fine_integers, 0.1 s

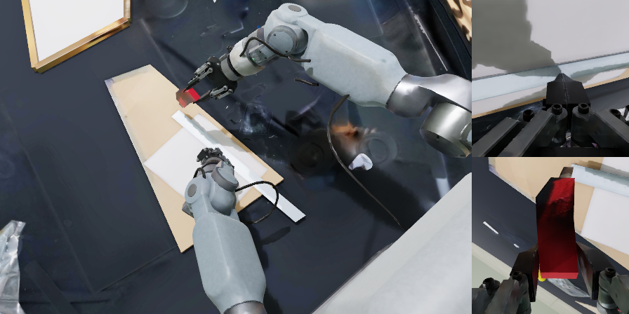R 597 -43 162, 35 64 -68, -84 -11 -54, 34. L 493 -31 24, 48 -42 -77, 87 33 37, 0. Camera 143 200 1126, 26 -22 -94, -64 -77 0
59701,-4279,16235,-18868,13611,1201,3441,49321,-3136,2378,15109,19276,-470,0

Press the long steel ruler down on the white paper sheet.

59080,-3733,15139,-18995,13662,1211,1424,49050,-2945,1701,15264,19210,-405,0
